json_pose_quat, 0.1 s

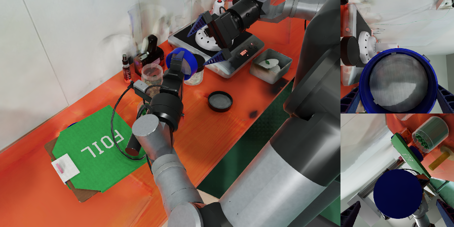R 400 -102 223, 32 91 -27, -64 0 -77, 103. L 397 -7 221, 42 -91 0, -1 0 100, 96. Camera 42 528 772, 38 -51 -77, -80 -59 0
{"right": {"position": [0.400, -0.102, 0.223], "rotation": [0.596, -0.703, 0.377, 0.090], "gripper": 0.103}, "left": {"position": [0.397, -0.007, 0.221], "rotation": [0.691, 0.690, 0.150, 0.154], "gripper": 0.096}}

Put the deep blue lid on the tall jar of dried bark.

{"right": {"position": [0.399, -0.078, 0.223]}, "left": {"gripper": 0.079}}
